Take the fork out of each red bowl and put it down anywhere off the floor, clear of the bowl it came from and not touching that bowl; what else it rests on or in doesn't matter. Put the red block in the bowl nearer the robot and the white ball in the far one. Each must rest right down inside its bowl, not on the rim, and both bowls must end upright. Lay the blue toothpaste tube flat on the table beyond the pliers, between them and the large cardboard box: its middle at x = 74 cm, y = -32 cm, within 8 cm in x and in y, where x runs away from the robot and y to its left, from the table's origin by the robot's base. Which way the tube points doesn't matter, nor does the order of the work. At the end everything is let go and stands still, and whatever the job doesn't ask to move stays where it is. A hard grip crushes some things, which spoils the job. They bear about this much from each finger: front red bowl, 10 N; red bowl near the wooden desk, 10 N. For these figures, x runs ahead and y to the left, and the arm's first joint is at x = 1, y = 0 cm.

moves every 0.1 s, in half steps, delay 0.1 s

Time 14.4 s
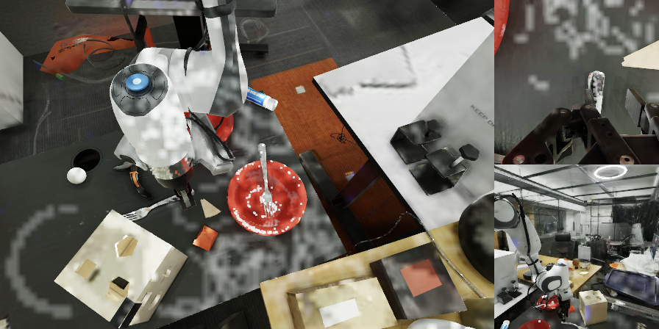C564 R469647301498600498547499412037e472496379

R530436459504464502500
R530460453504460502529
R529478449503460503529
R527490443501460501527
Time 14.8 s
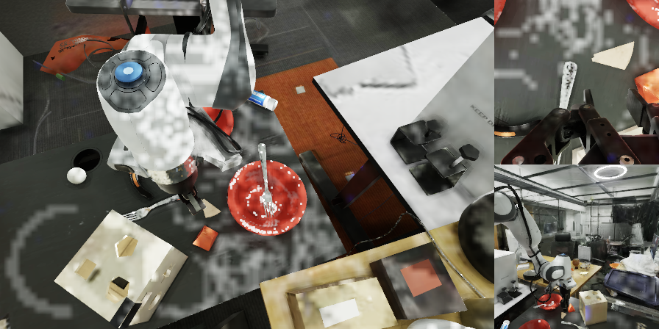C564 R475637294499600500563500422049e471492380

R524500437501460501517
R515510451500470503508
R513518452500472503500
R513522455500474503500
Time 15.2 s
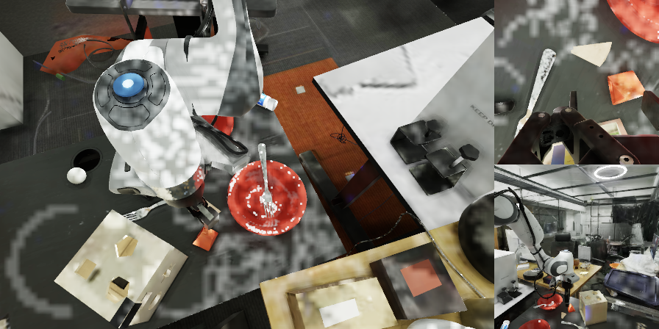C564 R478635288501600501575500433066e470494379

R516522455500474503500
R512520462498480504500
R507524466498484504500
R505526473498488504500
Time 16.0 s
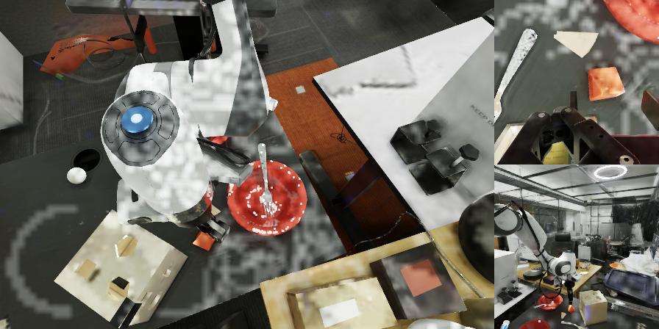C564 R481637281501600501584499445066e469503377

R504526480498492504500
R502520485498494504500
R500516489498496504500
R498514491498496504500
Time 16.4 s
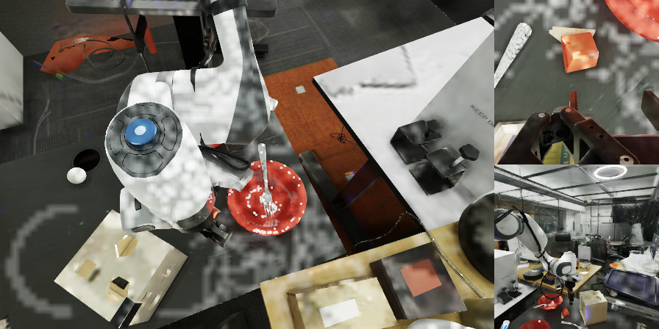C564 R482639280502600501585499447066e469506377

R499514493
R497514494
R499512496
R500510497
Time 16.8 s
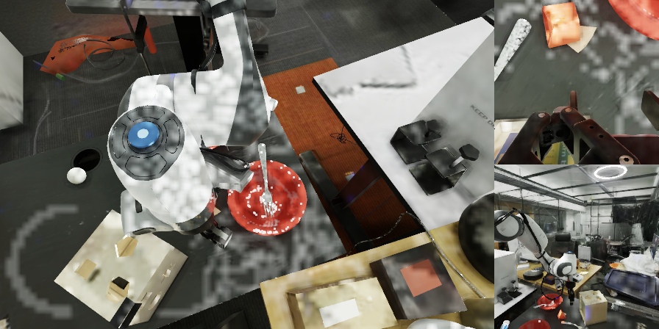C564 R482640279501600501586500449066e469507377

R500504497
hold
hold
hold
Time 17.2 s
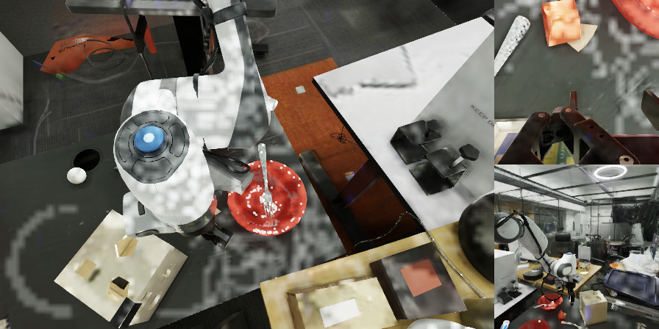C564 R482641279500600500586500449066e469508377

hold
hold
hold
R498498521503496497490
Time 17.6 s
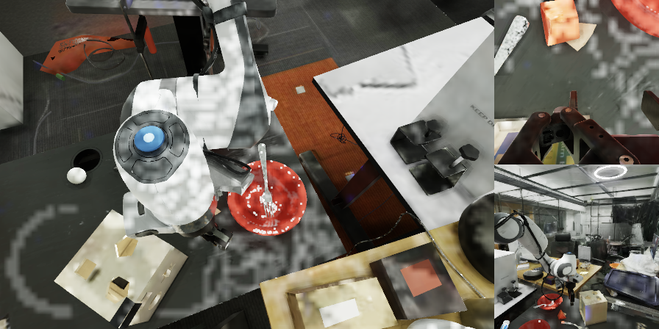C564 R482641279500600500586500448066e468508377

R495496542507492493490
R492492562509488489492
R488486576512484486500
R486478583511482485500
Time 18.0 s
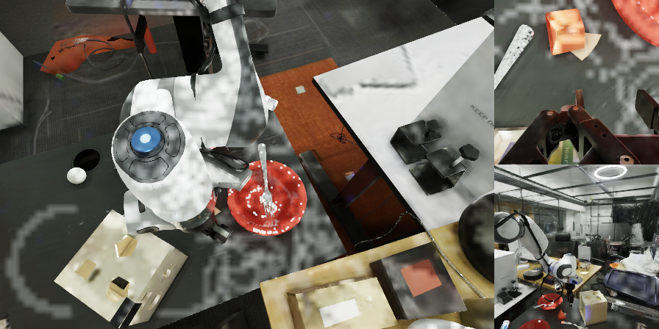C564 R481642285504600505587499451056e466505376

R489472586511480485500
R493480585509482483500
R496490582508484485500
R500510565503488489500
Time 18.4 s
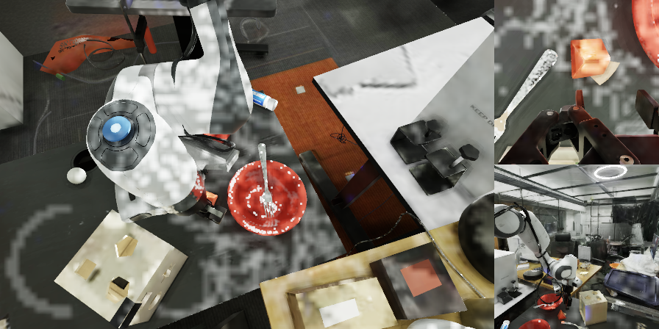C564 R480642293509599512590497457056e462501376

R502524550500490492500
R504520531497494494500
R506524519496496496500
R507526510493496495500
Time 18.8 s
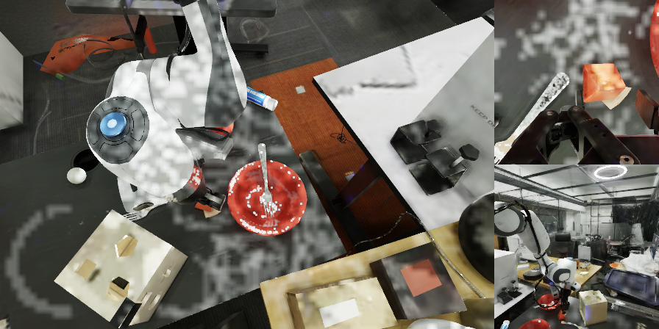C564 R480645299511598515591496460056e460500376

R505530506493498495500
R504526504494498497500
R503524503494498497500
R504522499494498497500
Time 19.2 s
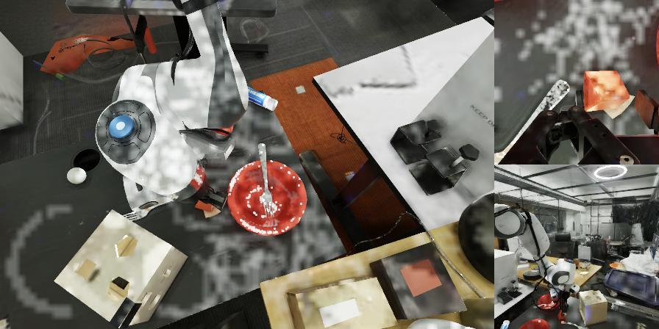C564 R480648301511598515591496460056e460501376

R504522496493498495500
R506524495493498495500
R505526493493498495500
R503524492493498495500
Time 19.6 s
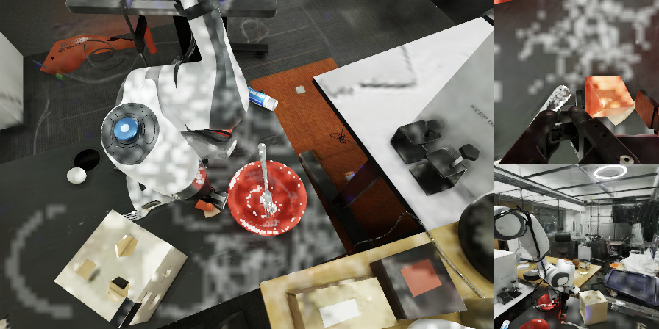C564 R481650302511598515591496460056e460503376

R503518492493498498500
R502512490493498498500
R503508489493498498500
R503506489493498498500
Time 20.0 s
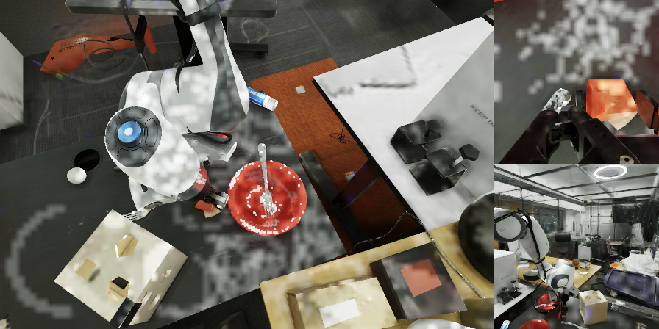C564 R481652302511598515591496460056e460504376

R502506490493498498500
R503506494494498497500
R503506497
hold
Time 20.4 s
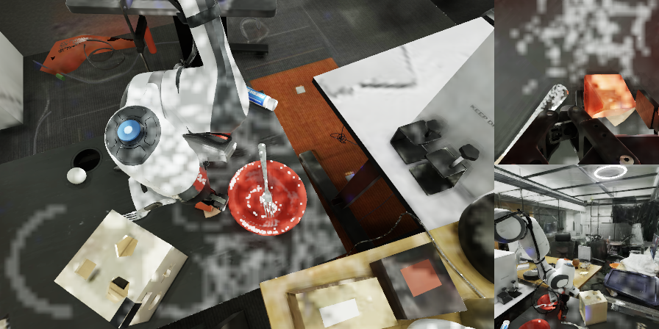C564 R481652300512598512592494461056e460505376

R500500500500500500460
R499498501500500500460
R499498501500500500460
R499498501500500500460
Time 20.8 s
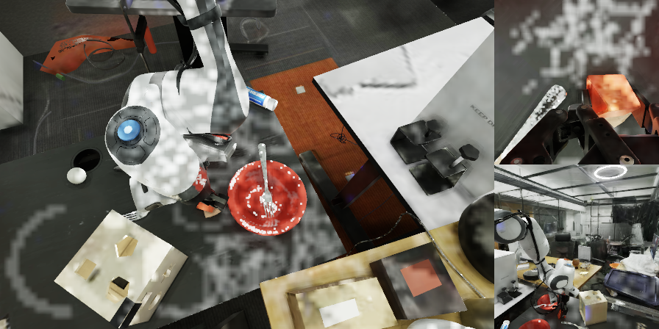C564 R482653300513598512592493461040e460505376

R497500503501500501461
R497504506501500501463
R497506508501500501464
R497506508501500501464
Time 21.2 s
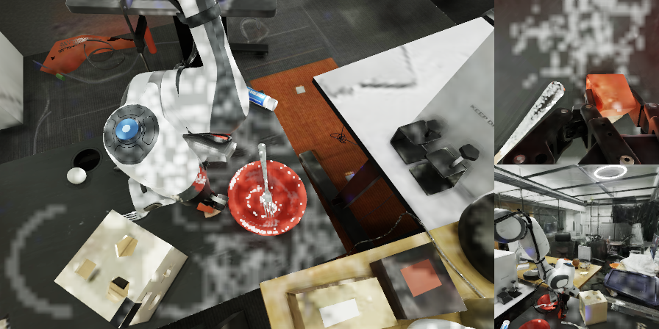C564 R482651299513599511592493461036e460502376

R497506508501500501464
R497506508
R497506508
R497506508
R497506508
R497506508
R497506508
R497506508
R497506508
R497506508
R497506508
R497506508
R497506508
R497478511
R497450514
R493420536501496501490
R487394560503494503490
R484400583503492503490
R480412597504490504490
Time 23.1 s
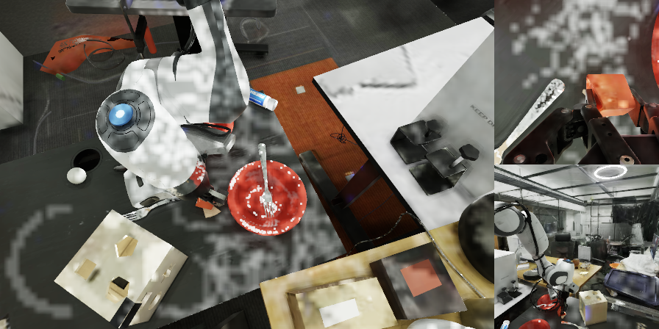C564 R481642303512599511593493463036e460494378

R478436607504490504490
R477452611504490504490
R474462611504488504490
R473466609501488504490
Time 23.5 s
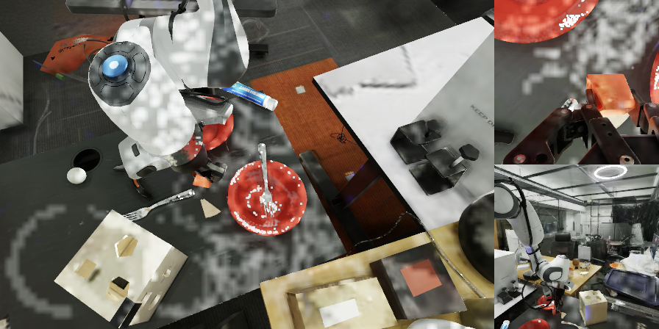C564 R480638315511599513594494467036e460483381

R473466606501488504490
R471464605501488504490
R473464604503488506490
R471462602503486506490
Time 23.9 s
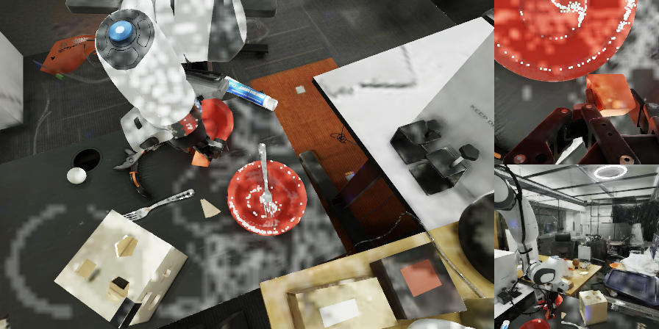C564 R478637326509599513596495471036e459478383

R473468601501486504490
R474474599501486504490
R477488597501488504490
R477500594501488504490
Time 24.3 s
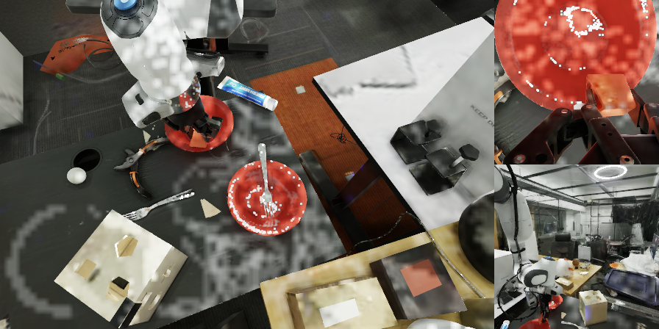C564 R476636338507599514597497476036e459473386

R482520581501490504490
R486534570501490501490
R491546549501492501490
R496556537501494501490
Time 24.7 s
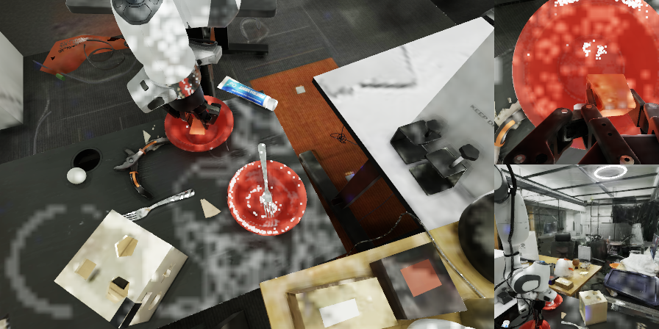C564 R474640348506599515598497479036e459474385

R496552522
R498544515
R500534506
R499530501
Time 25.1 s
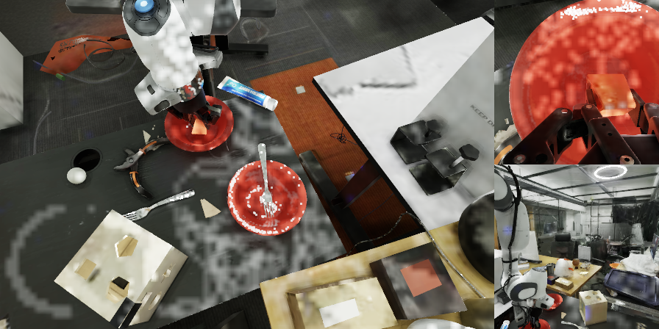C564 R474648351506599516598498480036e459479383

R500520500
R499512499
R499506499
hold
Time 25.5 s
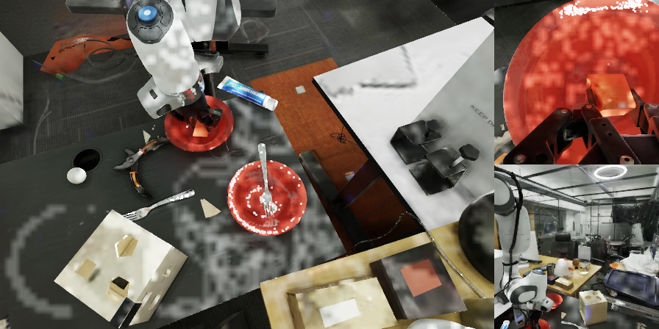C564 R474650351506599515598497480036e459481382

R499500501499496501521
R499502501499496501521
R500502503500498503521
R500500503501500501513
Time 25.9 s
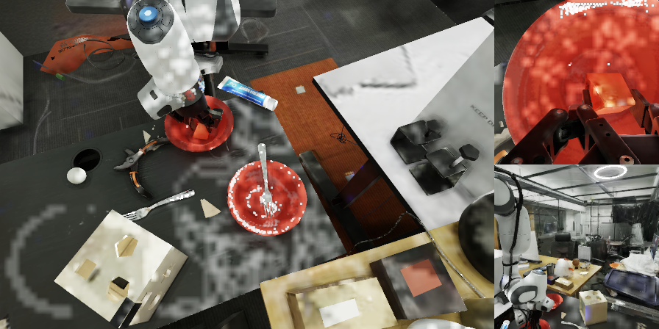C564 R474650351505599515598498482052e459481382

hold
hold
hold
hold
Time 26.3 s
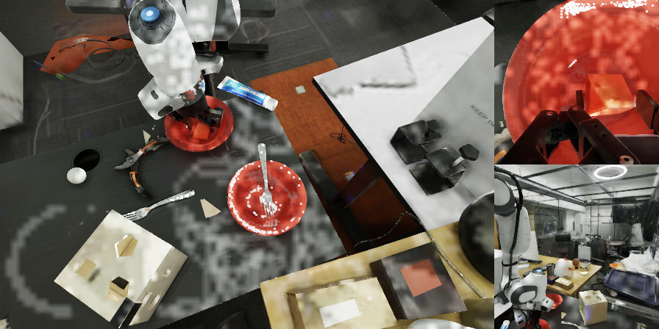C564 R474650351505599515598498482056e460481382

hold
hold
hold
hold
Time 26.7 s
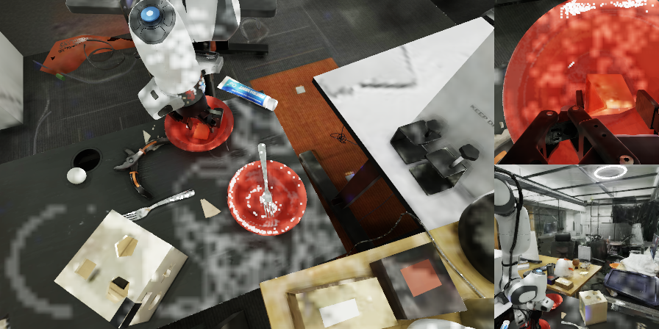C564 R474650351505599515598498481056e460480382

R502474496
R503450492
R521424478503494500500
R537404469504490502500
R551408470507488502500
R559422470507488502500
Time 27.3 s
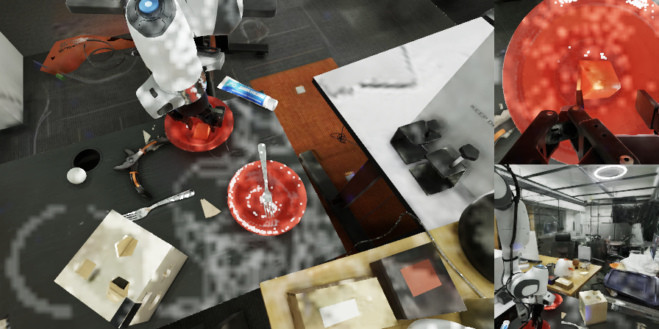C564 R477641346504599515599499484056e461476385

R561442472507488502494
R559460473508486500494
R558470471508486500500
R561474469508486500500
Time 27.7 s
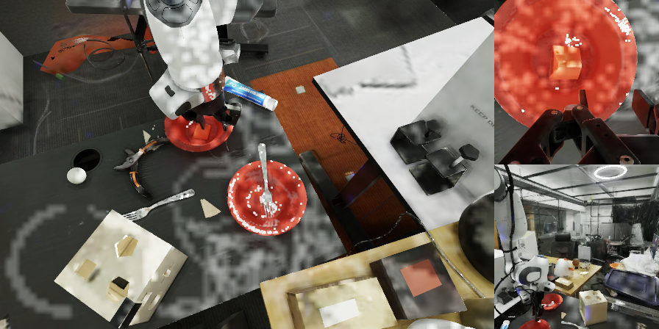C564 R486634341502598518600500491050e466471388

R561476466508486500500
R564478466508486500500
R565482465508488500500
R567486463510488499500
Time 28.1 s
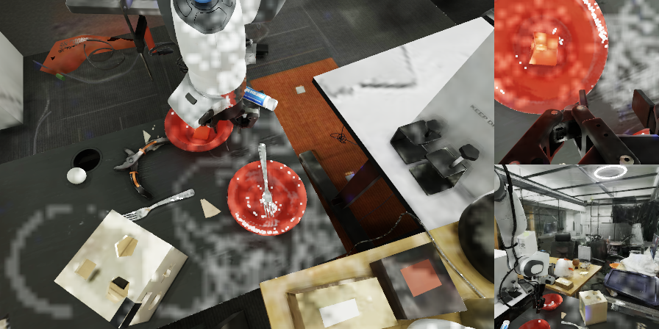C564 R496629335499598521600501499050e470472388

R567490463510488499500
R565492462509486498500
R548498472507490499500
R545502475507490499500
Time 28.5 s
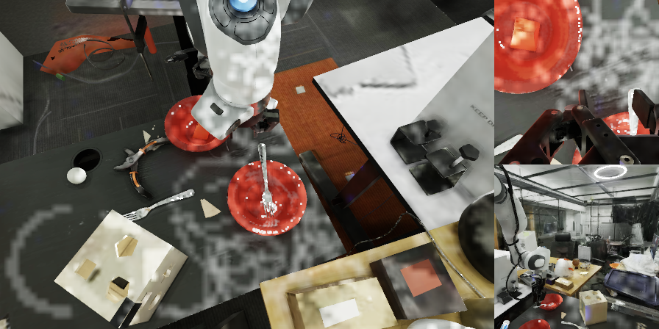C564 R504627330498597523600501504050e473474388

R541504479507490499500
R541504479507490499500
R536504483506492497500
R532510487506494497500
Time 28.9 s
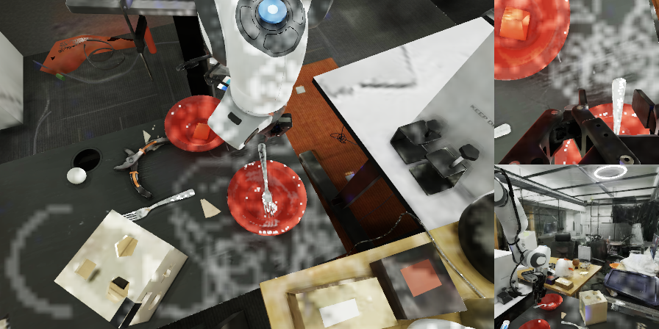C564 R509626328496597524600502508050e475477387

R524514491506494497500
R522516494506494497500
R523518495506494497500
R523518495506494497500
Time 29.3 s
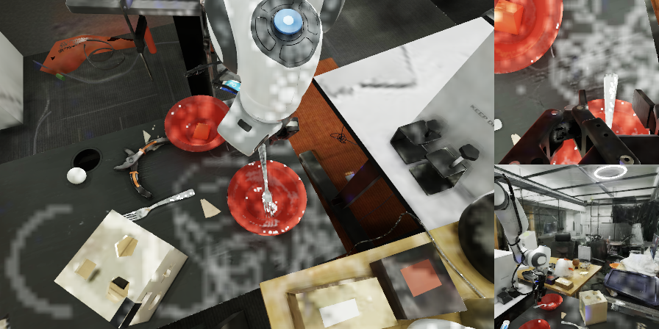C564 R511628327496597525600502509050e476479386

R526518495506494497500
R521514497506494497500
R516508496504496496500
R510506499504496496500
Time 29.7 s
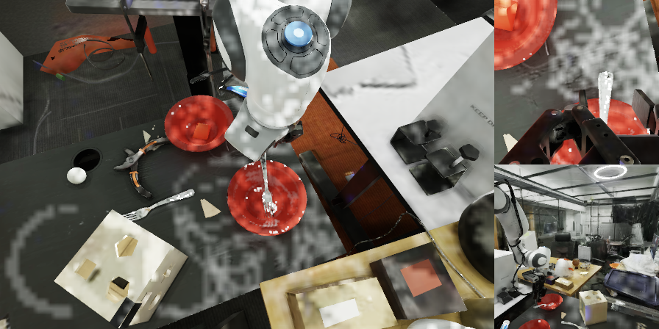C564 R513630326495597526599502510050e477481385

R508502500504496496500
R507502502504496496500
R507502502504496496500
R506502500504496496500
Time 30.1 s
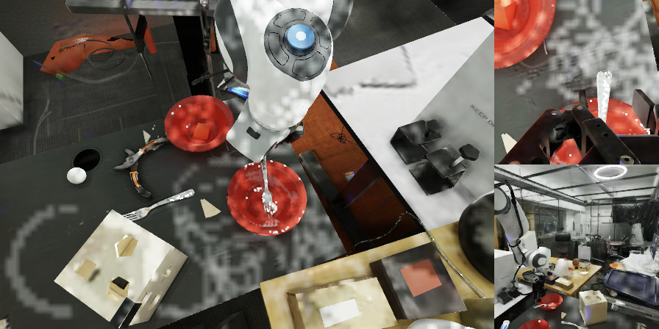C564 R513630326495596526599502511050e477482385

R506502500
hold
hold
hold
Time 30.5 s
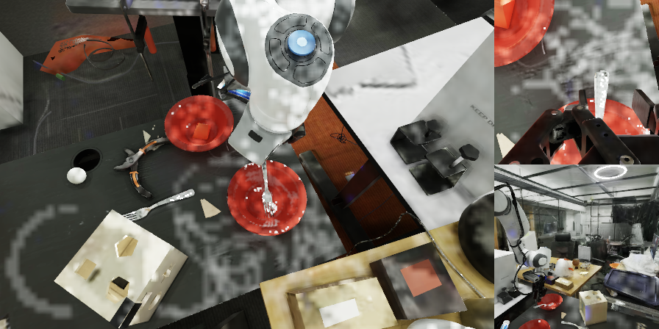C564 R514630326496596528599500512050e477483384

hold
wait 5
R501518507
R501536513
R501536513
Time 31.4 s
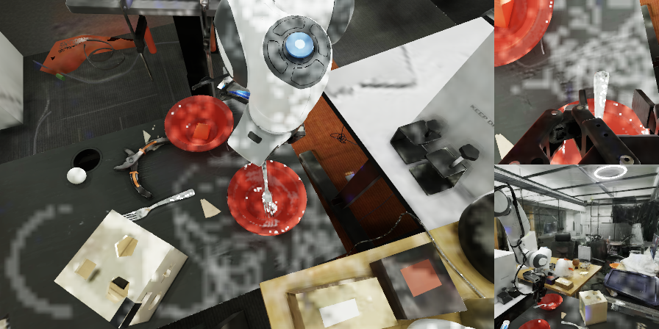C564 R514631327496596528599500512050e477484384

R502544511
R505544506
R506544500494500500500
R507536496493500498500
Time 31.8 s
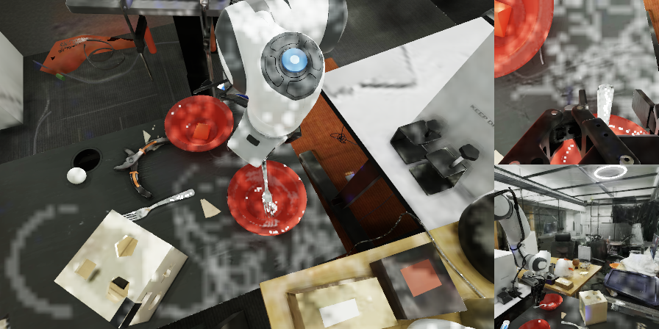C564 R513637330496595531599500512050e477487383

R507532493493500498500
R507528493492500500500
R506526492492500500500
R505528493492500500500
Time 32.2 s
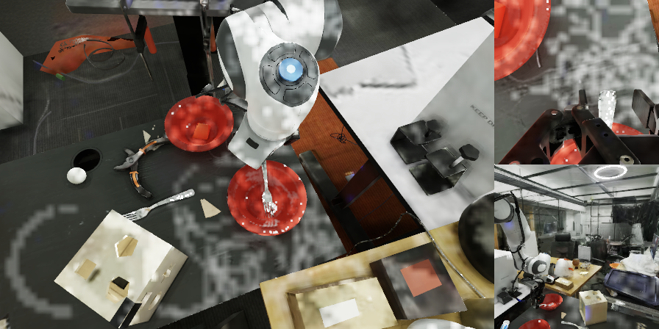C564 R513640331496595530599500512050e477489382

R505528493493500501500
R505528493493500501500
R503522492493500501500
R503516489492500500500
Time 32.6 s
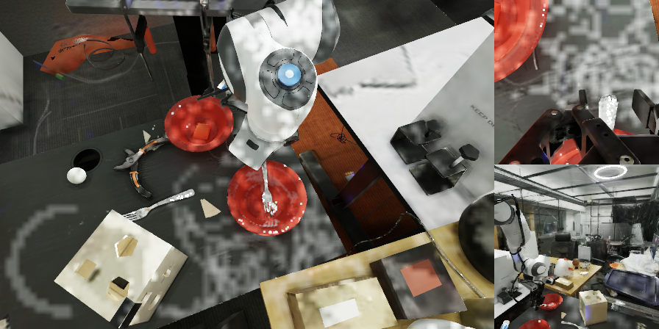C564 R514643332497595531599500512050e478490382

R502512487492500500500
R502508487493500501500
R502508487493500501500
R502508487493500501500
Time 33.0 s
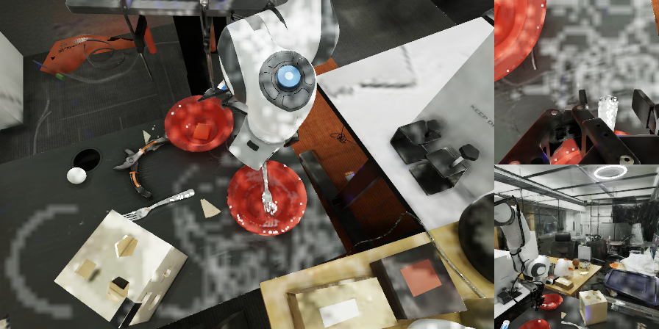C564 R514643332497595530599499512050e478491382

R500508489493500501500
R499506493
R497504497497500503460
R497500500499500501460
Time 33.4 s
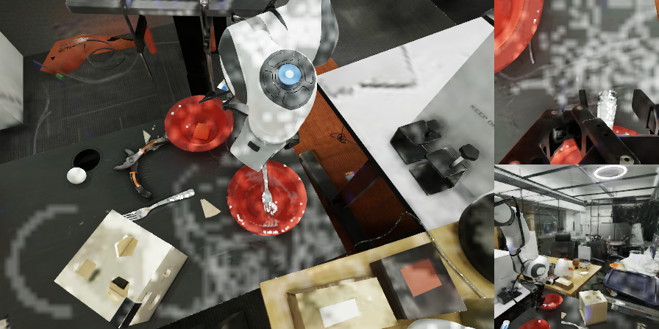C564 R514644330497596528599500513048e478491382

R497498500500500500460
R499498501500502500463
R499498501500502500472
R499498501500502500481
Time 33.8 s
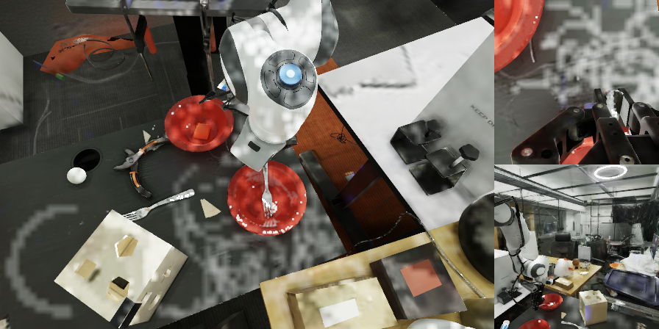C564 R514644330496596527599500512019e479491382

R499498501500500500482
R499498501500500500482
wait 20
R500472500
R496446498
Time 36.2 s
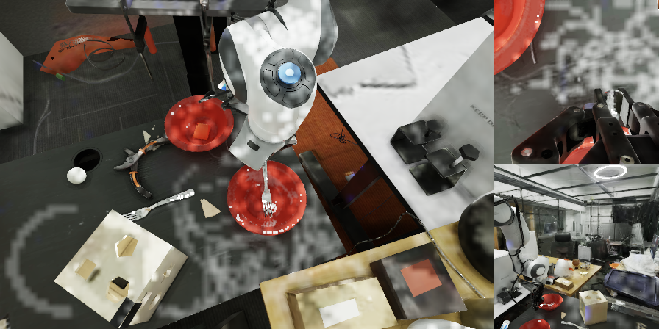C564 R514644330496596527599500512019e478490382

R476424492494500500490
R455410490492500500490
R437428487489500500490
R426450487486500499490
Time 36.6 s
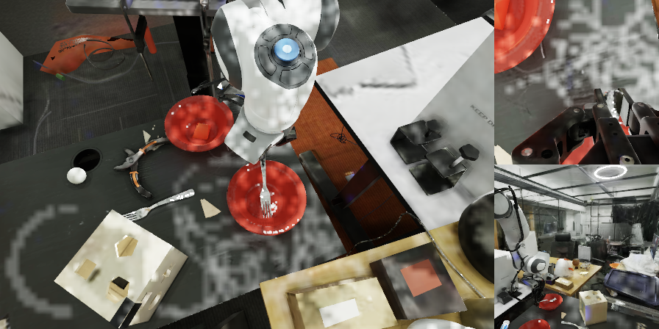C564 R510633328497597523599500511019e476483384

R420478487485498498490
R420498487485496498490
R421510485483494499490
R423514481483494499490
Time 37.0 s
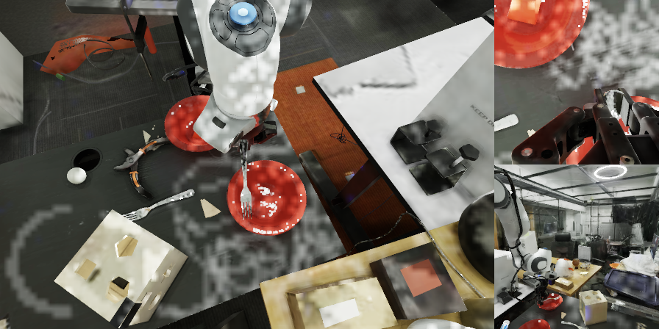C564 R499631325498599515599500510019e470477385

R424514480483494499490
R425514477482494498490
R426518475483496499490
R426522475483496499490
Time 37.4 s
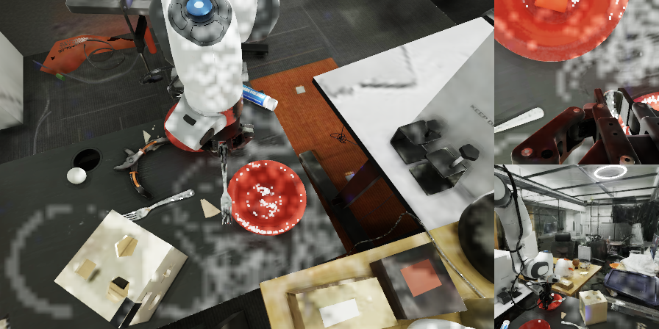C564 R487634322500600506600500510019e466477385

R433534474486494499490
R440548473486494499490
R453566475489494500490
R461580478490494501490
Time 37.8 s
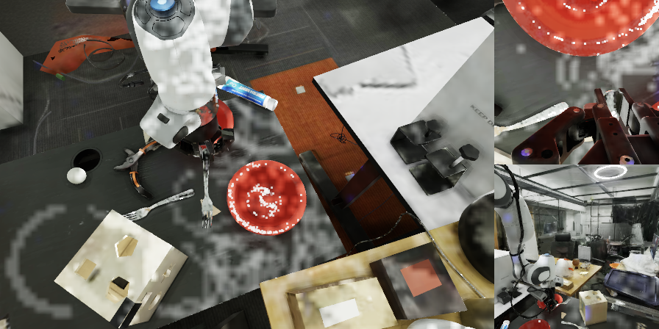C564 R479638320501600499600499510019e463480383

R475586479493494501490
R484586477496494501490
R490574471496494501490
R491562470496494501490
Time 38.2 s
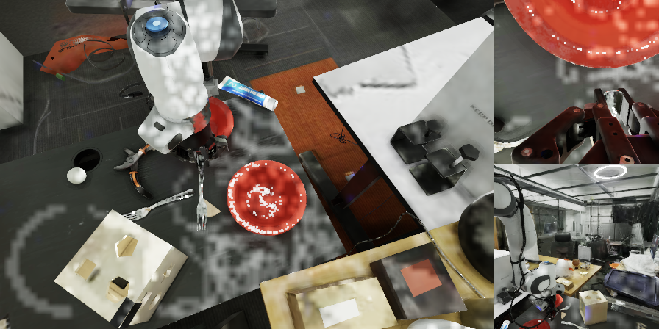C564 R477646321501600498599499510019e462485380

R491552470497494503490
R490548471497494503490
R490538474497496503490
R490532474497496503490
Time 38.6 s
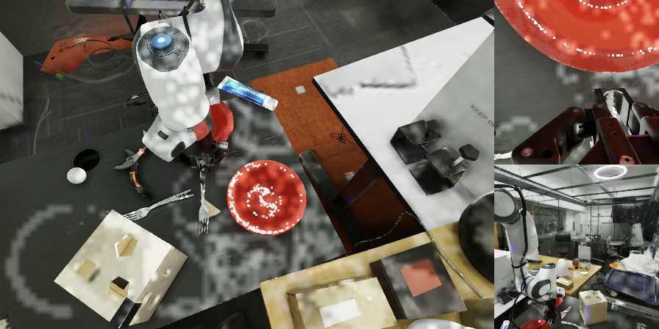C564 R478651320501600498599499510019e462490379

R490526477497494503490
R490522477497494503490
R490520480497494503520
R490520480497496503520
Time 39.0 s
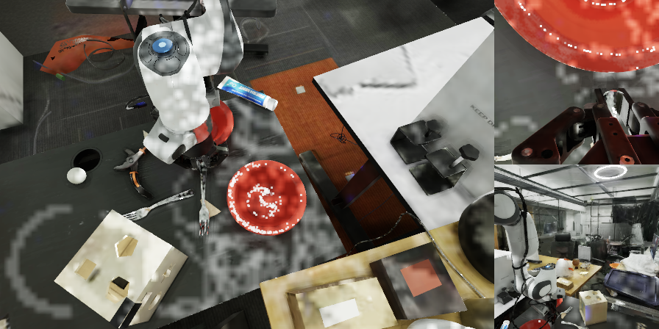C564 R477651319501600498599499511019e462491379

R491520481497496503520
R495516488499498501512
R499510493
R503504497
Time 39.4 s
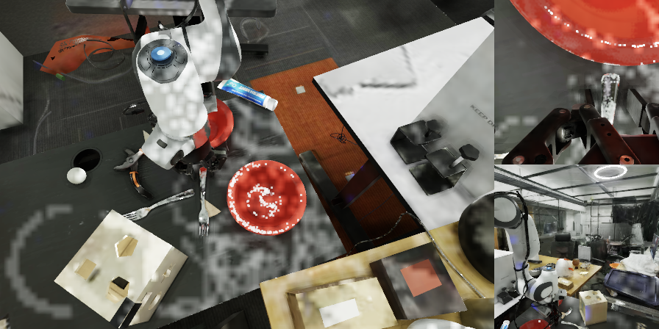C564 R476654317501600497599500512039e462493378

hold
R501496501
R500496503
R498496504
